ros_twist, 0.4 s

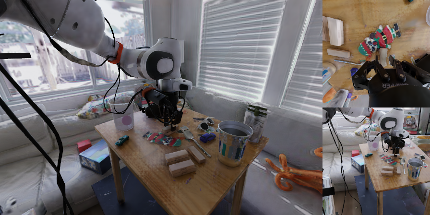R 615 -3 34, 1 0 -100, 20 98 0, 46. Camera 203 -382 355, 64 67 -38, 71 -70 -3

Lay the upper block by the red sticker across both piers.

twist: {linear: {x: -0.001, y: -0.001, z: 0.002}, angular: {x: 0.00, y: 0.02, z: 0.01}}
gripper: {position: 0.006}
